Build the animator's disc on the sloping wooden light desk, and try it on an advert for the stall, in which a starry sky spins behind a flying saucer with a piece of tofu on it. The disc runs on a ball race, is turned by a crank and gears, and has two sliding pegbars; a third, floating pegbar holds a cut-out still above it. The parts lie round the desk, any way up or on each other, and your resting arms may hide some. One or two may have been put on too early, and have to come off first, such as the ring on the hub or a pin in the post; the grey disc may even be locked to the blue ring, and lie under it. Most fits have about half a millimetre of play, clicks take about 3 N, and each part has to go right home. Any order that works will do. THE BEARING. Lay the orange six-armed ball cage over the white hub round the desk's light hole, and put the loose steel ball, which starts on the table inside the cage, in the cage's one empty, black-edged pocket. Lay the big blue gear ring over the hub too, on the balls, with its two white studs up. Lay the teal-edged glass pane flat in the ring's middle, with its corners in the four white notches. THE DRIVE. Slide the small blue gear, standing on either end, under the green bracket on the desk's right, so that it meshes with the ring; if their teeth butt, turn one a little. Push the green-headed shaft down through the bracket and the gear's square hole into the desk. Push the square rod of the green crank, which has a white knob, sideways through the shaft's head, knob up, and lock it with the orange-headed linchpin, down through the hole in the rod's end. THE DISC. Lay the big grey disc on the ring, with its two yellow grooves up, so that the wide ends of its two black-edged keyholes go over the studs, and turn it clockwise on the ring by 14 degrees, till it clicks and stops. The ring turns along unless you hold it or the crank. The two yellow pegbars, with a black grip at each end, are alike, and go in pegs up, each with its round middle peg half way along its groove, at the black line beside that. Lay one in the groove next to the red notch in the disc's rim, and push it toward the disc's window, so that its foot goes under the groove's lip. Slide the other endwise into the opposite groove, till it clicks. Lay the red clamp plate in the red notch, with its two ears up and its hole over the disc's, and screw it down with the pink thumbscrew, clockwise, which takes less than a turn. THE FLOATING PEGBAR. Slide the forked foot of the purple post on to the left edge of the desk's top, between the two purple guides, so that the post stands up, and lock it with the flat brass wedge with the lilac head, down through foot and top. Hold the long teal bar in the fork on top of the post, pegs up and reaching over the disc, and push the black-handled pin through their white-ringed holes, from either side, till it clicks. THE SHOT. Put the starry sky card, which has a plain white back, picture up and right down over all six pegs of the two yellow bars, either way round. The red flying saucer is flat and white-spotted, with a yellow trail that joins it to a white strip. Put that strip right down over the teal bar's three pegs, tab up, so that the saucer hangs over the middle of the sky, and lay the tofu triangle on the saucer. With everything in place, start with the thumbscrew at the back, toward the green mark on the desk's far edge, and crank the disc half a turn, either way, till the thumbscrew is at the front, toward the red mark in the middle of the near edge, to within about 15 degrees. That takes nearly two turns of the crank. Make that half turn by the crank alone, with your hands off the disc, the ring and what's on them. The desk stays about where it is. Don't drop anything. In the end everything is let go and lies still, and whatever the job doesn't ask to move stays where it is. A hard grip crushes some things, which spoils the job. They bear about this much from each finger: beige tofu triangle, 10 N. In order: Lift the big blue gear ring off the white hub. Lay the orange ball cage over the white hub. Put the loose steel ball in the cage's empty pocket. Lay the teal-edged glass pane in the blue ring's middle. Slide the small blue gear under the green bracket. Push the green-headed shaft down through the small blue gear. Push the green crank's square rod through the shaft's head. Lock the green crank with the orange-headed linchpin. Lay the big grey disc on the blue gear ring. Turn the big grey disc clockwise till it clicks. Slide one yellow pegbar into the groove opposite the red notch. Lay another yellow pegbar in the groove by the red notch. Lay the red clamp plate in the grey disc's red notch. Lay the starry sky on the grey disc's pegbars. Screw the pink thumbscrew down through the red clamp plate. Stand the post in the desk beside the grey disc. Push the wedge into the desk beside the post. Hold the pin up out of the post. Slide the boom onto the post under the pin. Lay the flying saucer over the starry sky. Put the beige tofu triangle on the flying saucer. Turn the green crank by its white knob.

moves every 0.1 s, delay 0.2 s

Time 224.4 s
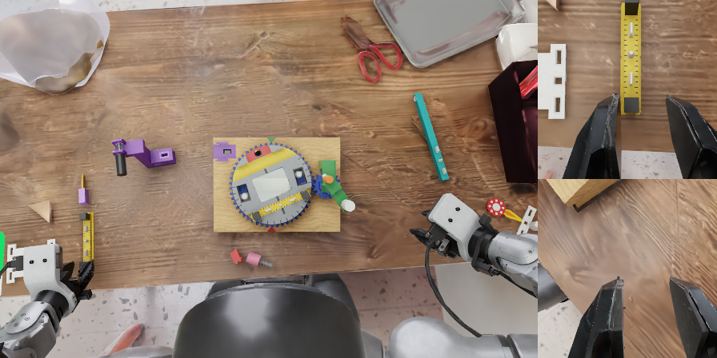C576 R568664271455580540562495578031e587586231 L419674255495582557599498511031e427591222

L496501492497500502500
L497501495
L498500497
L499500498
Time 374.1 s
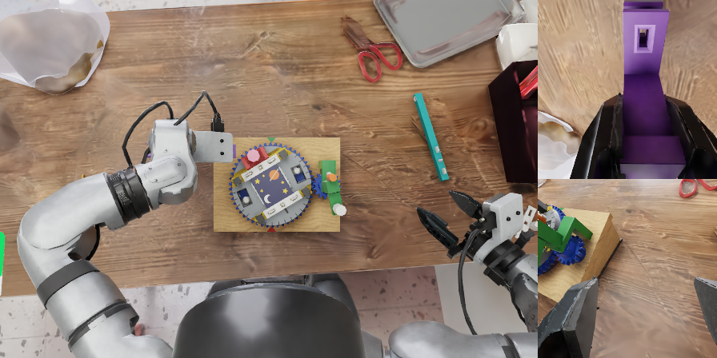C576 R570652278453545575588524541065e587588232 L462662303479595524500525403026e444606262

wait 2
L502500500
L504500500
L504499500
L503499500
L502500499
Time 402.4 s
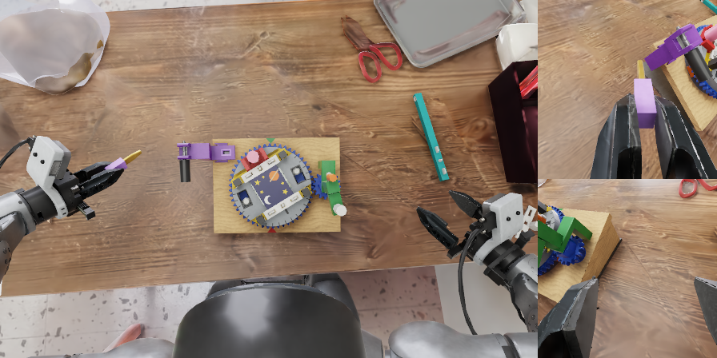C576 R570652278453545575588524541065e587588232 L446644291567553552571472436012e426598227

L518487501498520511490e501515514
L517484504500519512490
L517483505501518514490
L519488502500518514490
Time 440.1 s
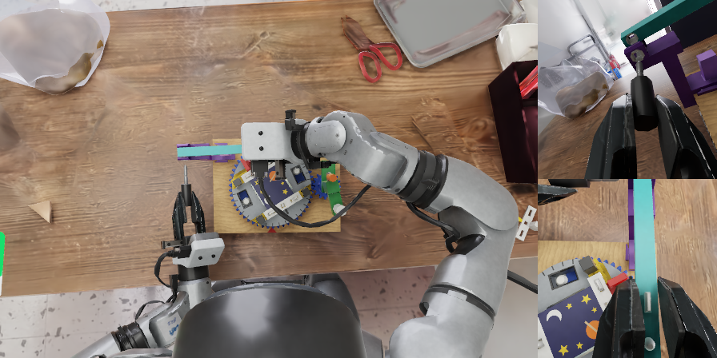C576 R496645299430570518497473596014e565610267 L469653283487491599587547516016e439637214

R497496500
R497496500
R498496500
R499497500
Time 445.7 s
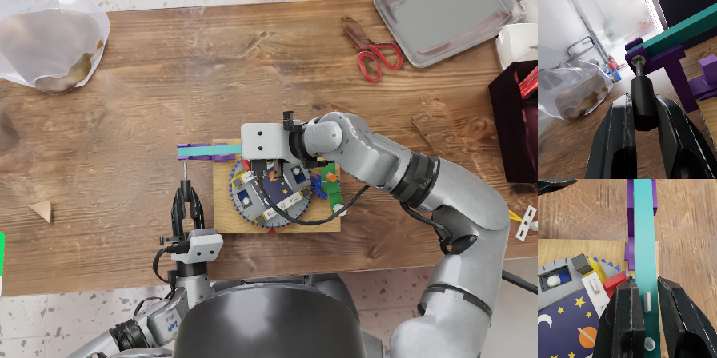C576 R495649300429569517497473596014e564612267 L469652285488490599587548515016e438637215

L500499505
L500498506
L500498506
L500499504
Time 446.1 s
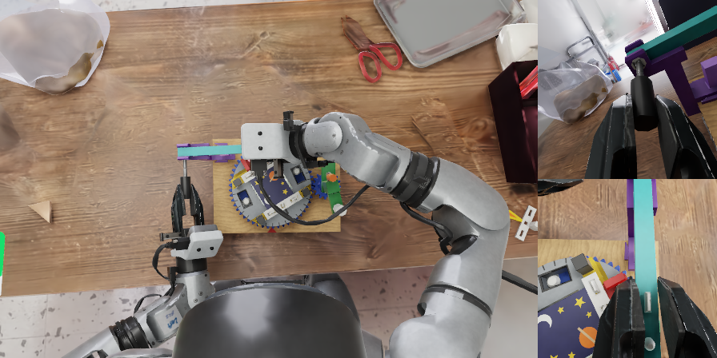C576 R495649300429569517497473596014e564612267 L469652286488490599587548515016e438637216

L500499504
L500499505
L500498506
L500499505
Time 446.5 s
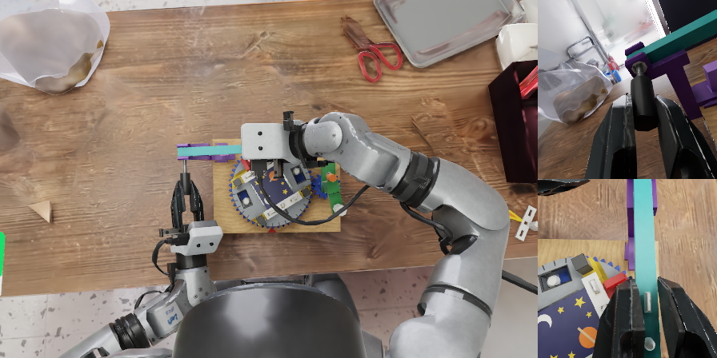C576 R495649300429569517497473596014e564612267 L468651288488490599587547515016e438637217

L500499505
L500499506
L500499507
L500499506
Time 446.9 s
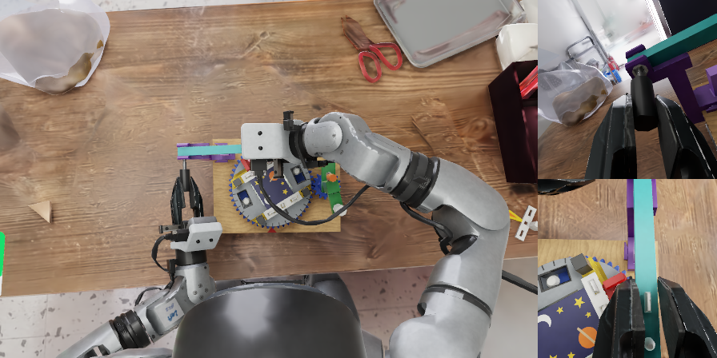C576 R495649300429569517498473596014e564612267 L468651289488490599587547515016e439637217

L500499506
L500499506
L500499507
L500499506
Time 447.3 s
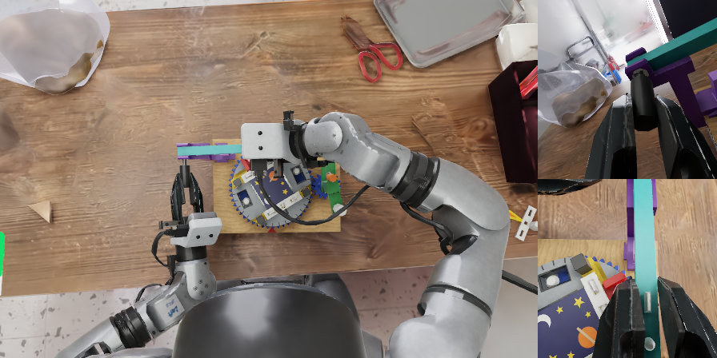C576 R495649300429569518498473596014e564612267 L468651290488490599587547515016e439637218

L499499505
L499499506
L500499506
L500499505
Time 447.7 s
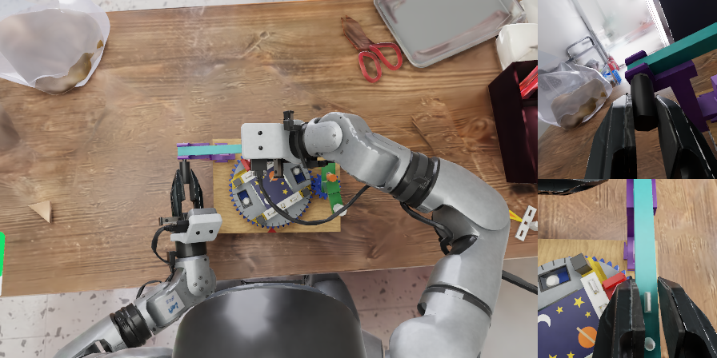C576 R495649300429569518498473596014e564612267 L468650292488490599587547515016e439638219

L500500503
L500500502
hold
hold
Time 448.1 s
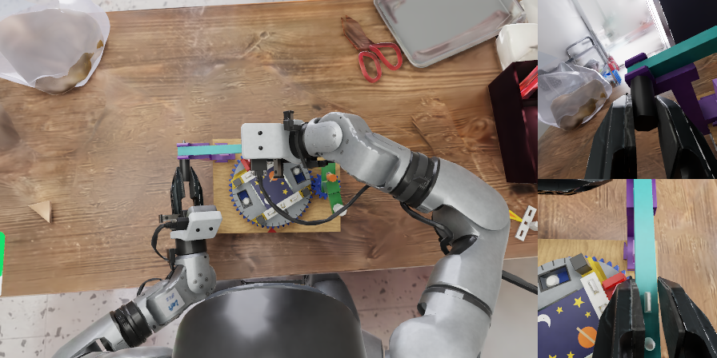C576 R495649300429569518498473596014e564612267 L468650293488490599587547515016e439638220

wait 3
R500500500500500500514 L499500501500501501515
R500500500500500500512 L499500501500501501515
R500499501500500501509 L499500501500500500511
R498496502
R498496502
R499497501
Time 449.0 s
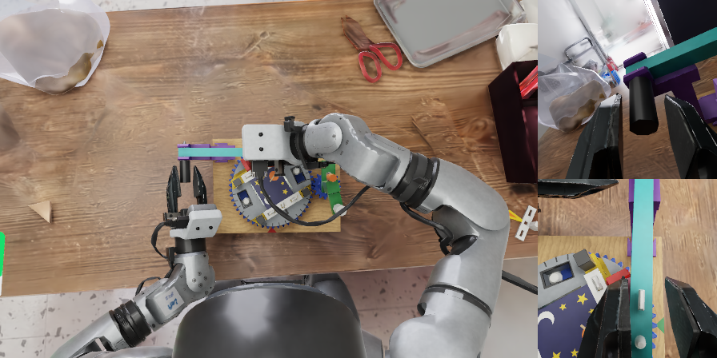C576 R496650300430569517497474597024e564613267 L468650293489491599587548514029e439638220

R499497501
R499498501
hold
hold
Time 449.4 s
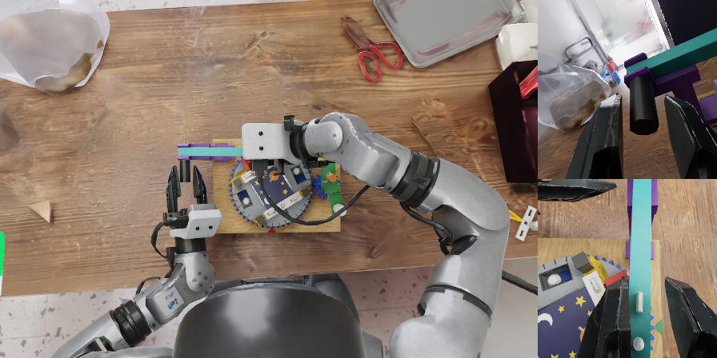C576 R495650300429569517498474596024e565612267 L468650293489491599587547514029e439638219

R505488497 L502501487
R511476493 L503502474
R512477494498505505500 L493504469499495501500
R509484497496509510500 L482503471498490502500
R505491500496509510500 L482502480498491502500
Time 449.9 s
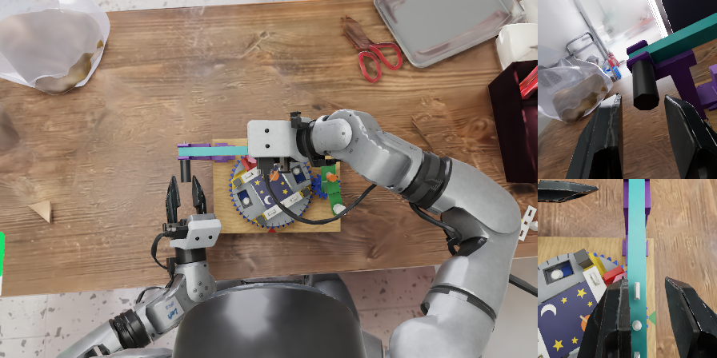C576 R499644300429568519500473596024e567611265 L467652286485493599586548516029e438637216

R508492505496511511500 L476503487497488501500e501496482
R510492508495513512500 L468505491495485500500e504498481
R509494507497510510500 L474504494496488500500
R511493508498511510500 L473504497495488498523
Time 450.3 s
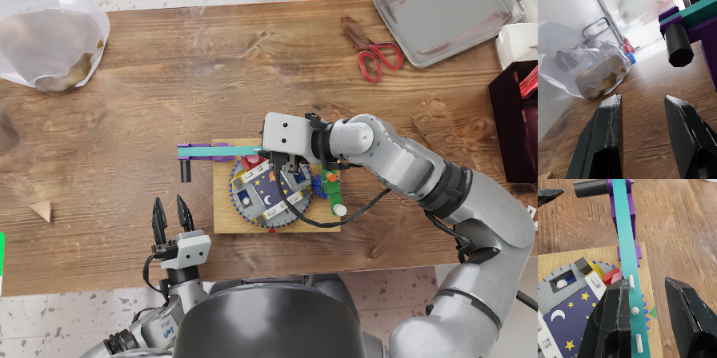C576 R502642301424559526517480596024e572612262 L458654280470497595582550528029e438635210

R516496511497514511500 L468506497494485496523
R512496508497511508500 L475506496495488496511
R515496510497512508511 L473506497495487495500e506502489
R523499512496516509511 L468508497494485493500e507502489
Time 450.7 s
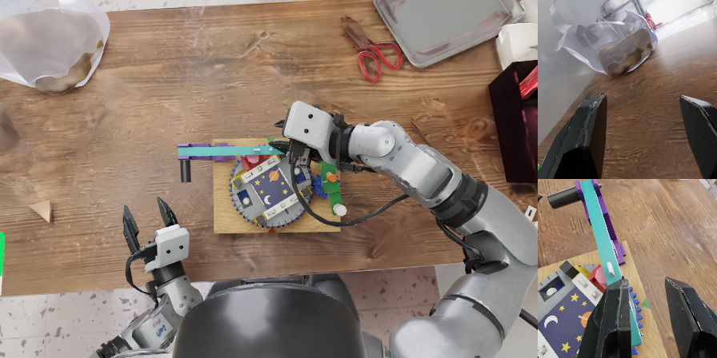C576 R506641304422551535533486593024e575615257 L447655279455504589579549538051e439634206

R532503513495520511506e511512477 L461509498493483490500
R535502514496520511500e510512476 L460509499494483489500
R537502513498520510500 L461511498495484487500
R538503512498519509500 L462511498495485486500
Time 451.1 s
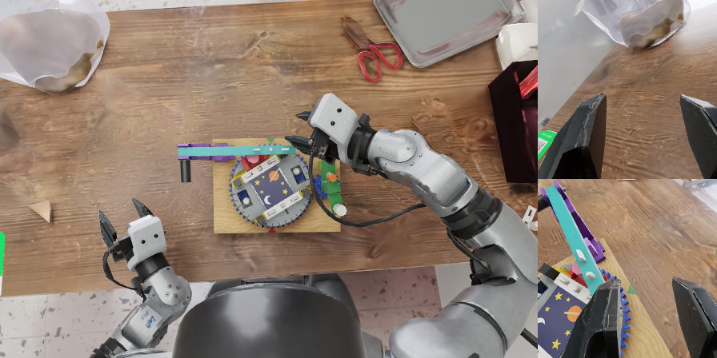C576 R516643308426546549554496584035e579618251 L435658278439515578575543550051e440635204

R528502508499514506500 L473508498497489490500
R528502506498513505500 L475508499497490490500e503502499
R532506504497515505500 L472509500498490489500
R531507503497514504500 L474507500498491490500
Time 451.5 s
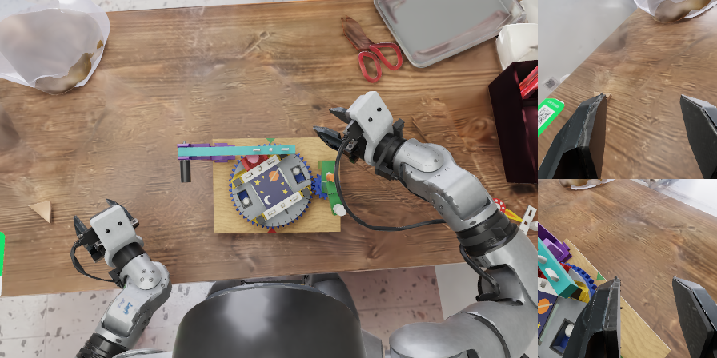C576 R527645311433541562569503572035e581621243 L425661277431526567572535561051e440635205

R531506502498513504500 L474507501499492490500
R535508500498514503500 L473508501500491488500
R536509499497514503500 L473508501500491489500
R536508498498514503500 L474508501501492489500
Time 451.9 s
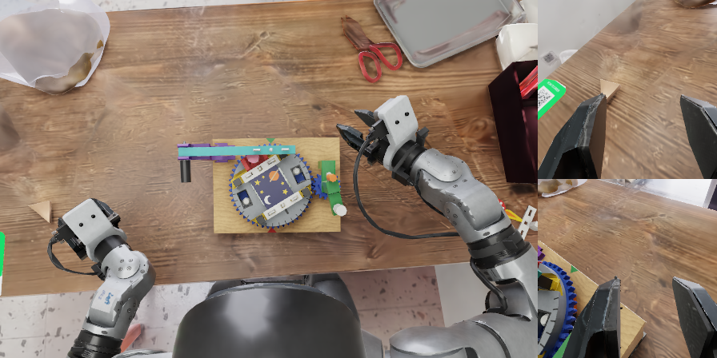C576 R539649312444541572581509558035e583621237 L416664277428537559568525568051e440635206

R538509496498515502500 L473508501501492489500
R538510494497515502500 L472508501501492488500
R538509493497515501500 L475507501502493490500
R539510492497514501500e500502481 L477508501502494491500
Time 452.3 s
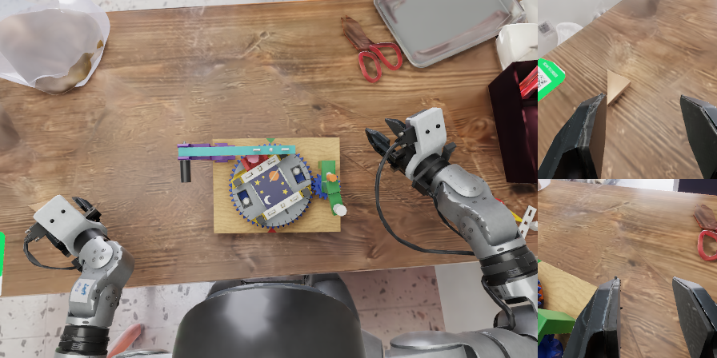C576 R553653311457543580590512542035e585621231 L408668278428547552564514576051e439636208

R540510490498515501500e499503481 L478507502502495492500
R528507493499510500500 L485505501501496494500
R527507491498509499500 L486505501501497496500
R531509488497511499500 L487506502501498496500
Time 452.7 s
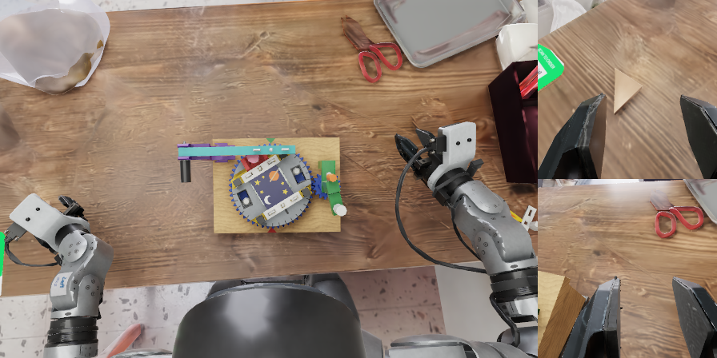C576 R566656308471544585596515525035e585621224 L401671278430553548560506580051e438636210

R538512484496513500500 L485507502502497496500
R527508489498510500500 L488504501501498497500
R526507488498510500500 L490505502
R530509484498511500500 L491508503e504505507
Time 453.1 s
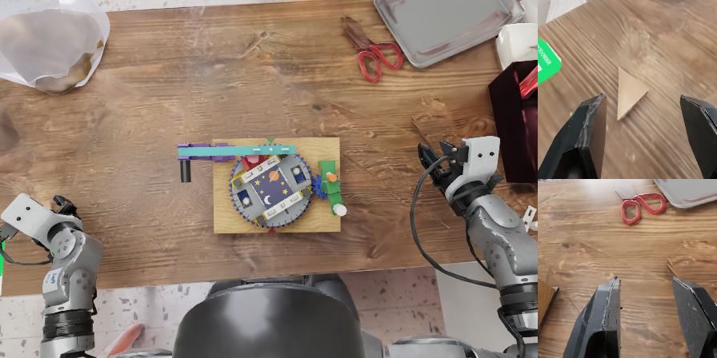C576 R577659304483547587598514512035e585621220 L398674279432556547558502582051e439636213

R537511480497513500500 L491510504e505506508
R527507486498509500500 L492507501
R525507485497509499500 L493501500
R529509480497511499500 L496498500
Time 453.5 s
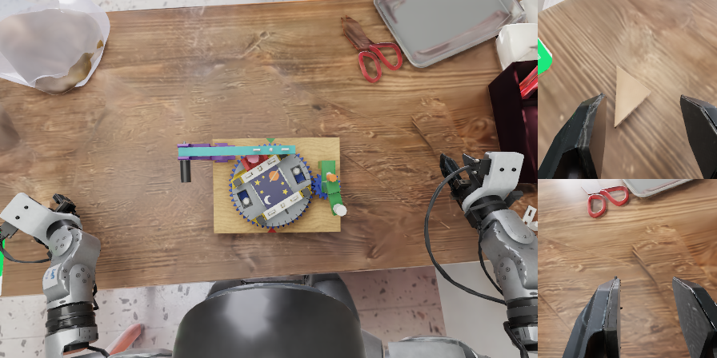C576 R587662299495549587599513499035e585620216 L396677280433557547558500582051e439638215

R535510476496513499500 L497497501
R526507482498509499500 L497497501
R525506482498509499500 L497497501
R528507477497510498500 L497497500
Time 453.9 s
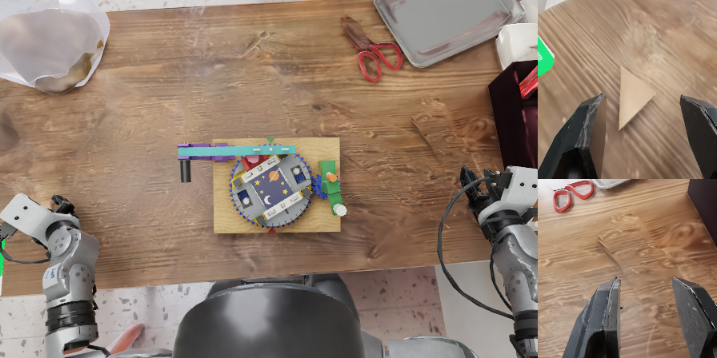C576 R597664293506551586598511486035e584620212 L396678280433557547558501582051e440638215

R534509472496512498500 L498497500
R525506480497509499500 L499498500
R525506479497510498500
R528507474496511498500e496501489
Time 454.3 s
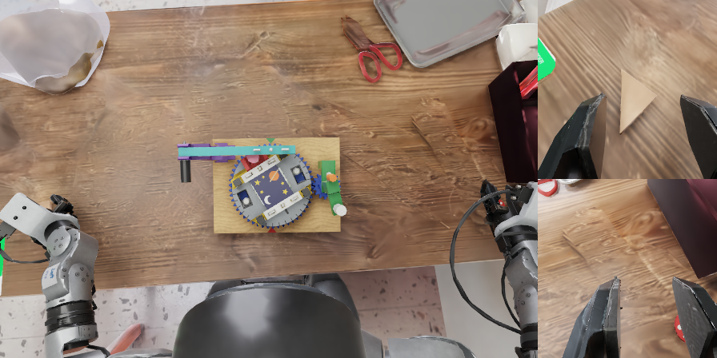C576 R607666287517552583596509474035e583619209 L395677280432557547558501582051e439638215

R533508469496512497500
R525507476496508497500
R524507475495508496500
R526507473495509496500
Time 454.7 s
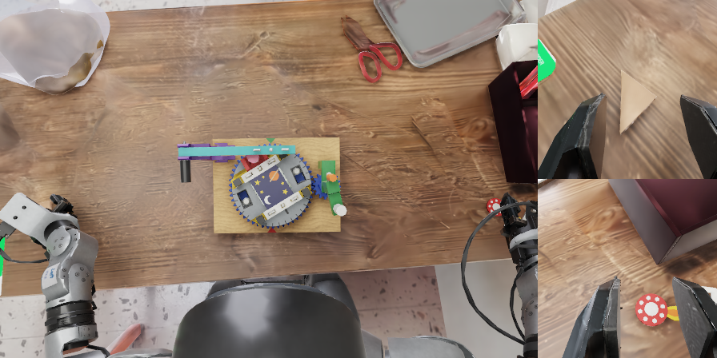C576 R616667280529553580592506462035e582620207 L396677280432557547558501582051e439638215

R529508470495510496500
R521506477496507497500
R518508480496506498500
R515509482496505498500
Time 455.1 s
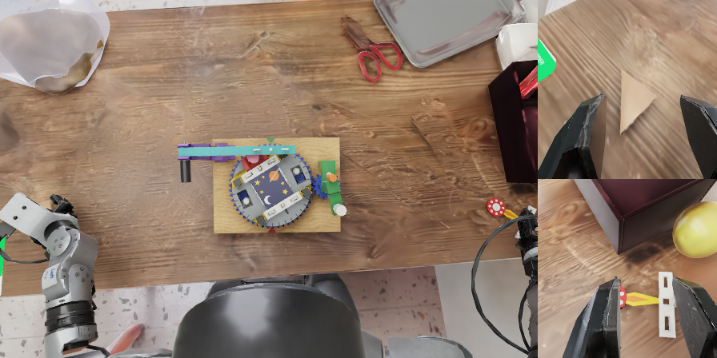C576 R624668273539554575588502453035e582620206 L396677280432556547558501582051e439638215

R515511483496505498500
R512510485496504498500
R507508488496502498500
R504510490496501499500
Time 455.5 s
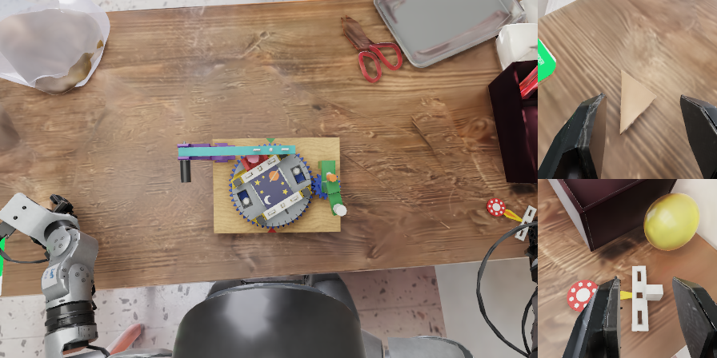C576 R629670270544554572585501448035e581621206 L396677280432556547558501582051e439638215

R502510494497500499500
R502511494497500500500
R502511493496500500500
R502511493496500500500
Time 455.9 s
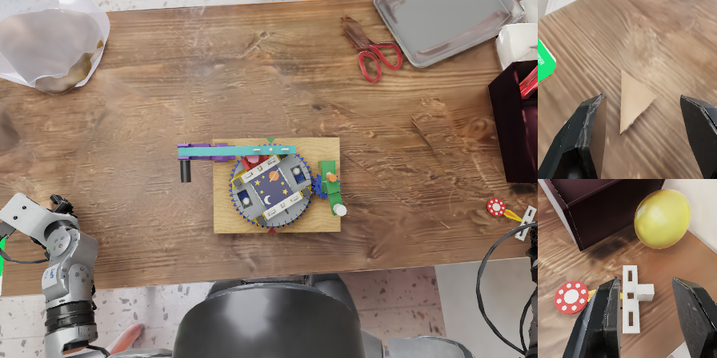C576 R630672270545553572584500447035e581623208 L396677280432556547558501582051e439638215

R501511494496500500500
R501510494496499499500
R501509493496499499500
R501507492497499499500
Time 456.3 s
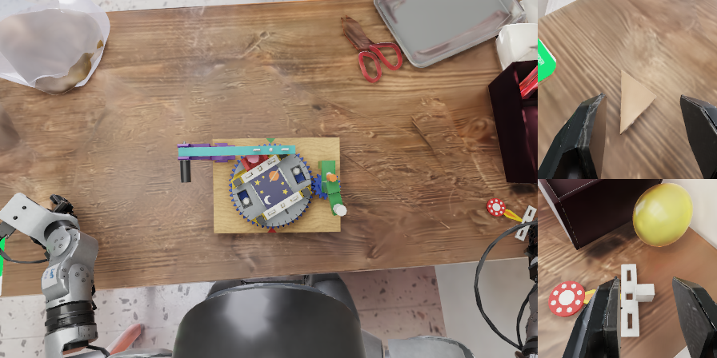C576 R631674271546554571584500446035e581624209 L396677280432556547558501582051e439638215

R500506492497499500500
R499505493497499500500
R499504493496500500500
R499504494497500500500
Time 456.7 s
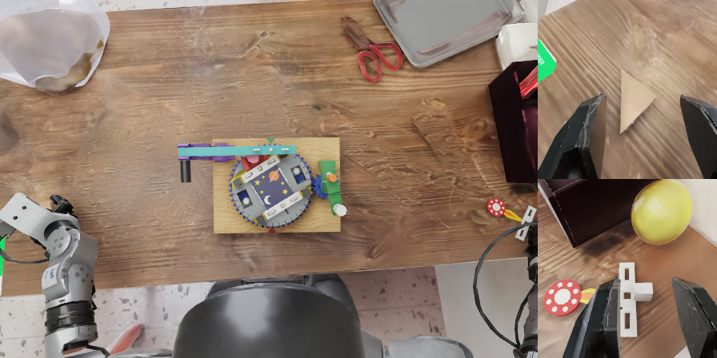C576 R631675270546553571584500446035e581625210 L396677280432556547558501582051e439638215

R499503495
R500502497
R501501497
hold
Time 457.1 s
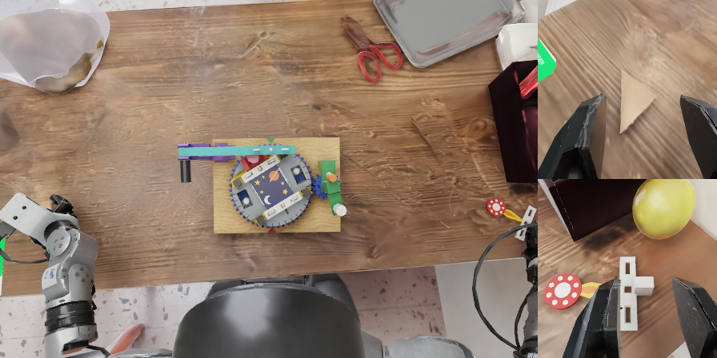C576 R630676269545555570585499447035e581624210 L396677280432556547558501582051e439638215

hold
hold
hold
R501504503
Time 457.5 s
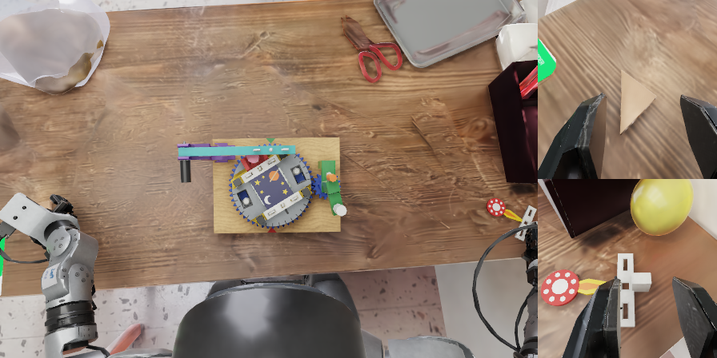C576 R631676269545555570585498447035e581625210 L396677280432556547558501582051e439638215

R502509505
R502511504
R501511502
R500509500
R500509501
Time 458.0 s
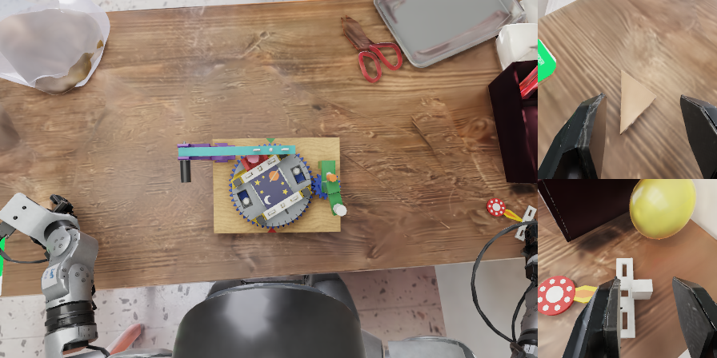C576 R632678270546555570584498446035e581626213 L396677280432556547558501582051e439638215

R499508503
R499509503
R499510502
R498508502
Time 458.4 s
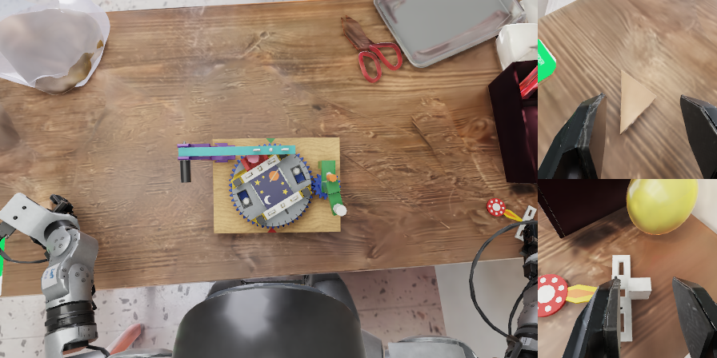C576 R633680271546555570584498446035e580627215 L396677280432556547558501582051e439638215

R498506500
R497503500
R497503502
R496502502
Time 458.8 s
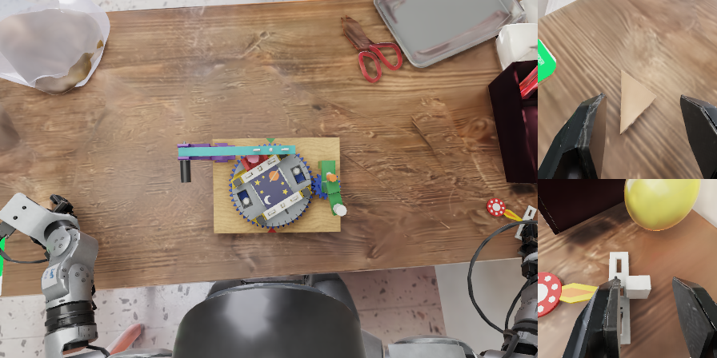C576 R633682271546555569584498446035e580628217 L396677280432556547558501582051e439638215

R496502502499499501465
R497501502500499500465
R498502500499499500480
R500502499499500500485
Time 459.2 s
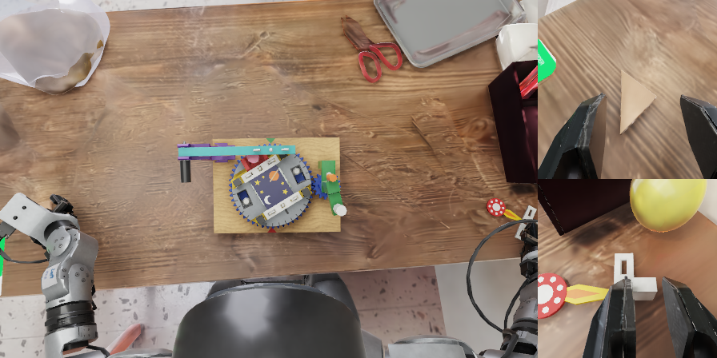C576 R632682272545555570585498447016e580628217 L396677280432556547558501582051e439638215

R500502498499500500485
R500502498499500501485
R499502499
R500502499
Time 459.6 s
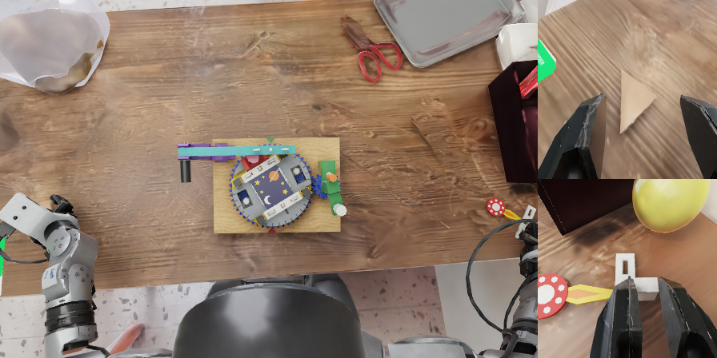C576 R632682272545555570585498447016e580628217 L396677280432556547558501582051e439638215

hold
R500502499
R499502499
R499502499
